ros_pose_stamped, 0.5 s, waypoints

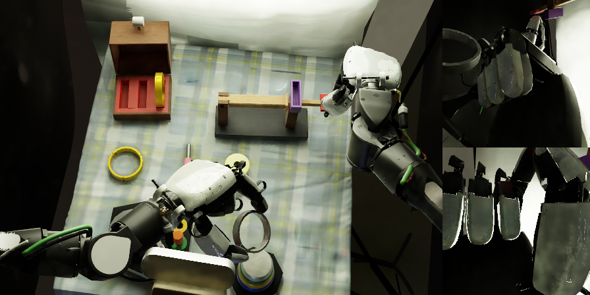R 557 -199 110, 33 66 -67, -89 45 0, 0, tips 43 84 63, 45 58 67, 27 75 4, 41 71 -10, 53 70 -27. L 294 -69 142, -26 -81 -53, 95 -32 2, 62, tips 16 -116 84, 16 -27 86, 19 -74 17, 37 -73 8, 51 -74 -6. Camera 11 -50 1016, 43 4 -90, 8 -100 0
right_pose: {position: {x: 0.5574, y: -0.1994, z: 0.1098}, orientation: {x: -0.481, y: 0.777, z: 0.213, w: 0.345}}
right_gripper: {position: 0.0000}
right_thumb: {thumb_x: 0.0428, thumb_y: 0.0838, thumb_z: 0.0626}
right_index: {index_x: 0.0451, index_y: 0.0584, index_z: 0.0670}
right_middle: {middle_x: 0.0268, middle_y: 0.0747, middle_z: 0.0042}
right_ring: {ring_x: 0.0414, ring_y: 0.0712, ring_z: -0.0103}
right_little: {little_x: 0.0527, little_y: 0.0695, little_z: -0.0268}
left_pose: {position: {x: 0.2940, y: -0.0690, z: 0.1423}, orientation: {x: 0.713, y: 0.507, z: -0.388, w: 0.290}}
left_gripper: {position: 0.0622}
left_thumb: {thumb_x: 0.0157, thumb_y: -0.1156, thumb_z: 0.0836}
left_index: {index_x: 0.0162, index_y: -0.0273, index_z: 0.0858}
left_middle: {middle_x: 0.0192, middle_y: -0.0736, middle_z: 0.0173}
left_ring: {ring_x: 0.0368, ring_y: -0.0734, ring_z: 0.0081}
left_little: {little_x: 0.0512, little_y: -0.0745, little_z: -0.0061}

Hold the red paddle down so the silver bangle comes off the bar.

right_pose: {position: {x: 0.5580, y: -0.2000, z: 0.1099}, orientation: {x: -0.480, y: 0.776, z: 0.212, w: 0.350}}
right_thumb: {thumb_x: 0.0429, thumb_y: 0.0841, thumb_z: 0.0626}
right_index: {index_x: 0.0451, index_y: 0.0586, index_z: 0.0669}
left_pose: {position: {x: 0.2697, y: -0.0696, z: 0.1259}, orientation: {x: 0.709, y: 0.483, z: -0.421, w: 0.295}}
left_gripper: {position: 0.0478}
left_thumb: {thumb_x: 0.0157, thumb_y: -0.1158, thumb_z: 0.0836}
left_index: {index_x: 0.0162, index_y: -0.0272, index_z: 0.0858}
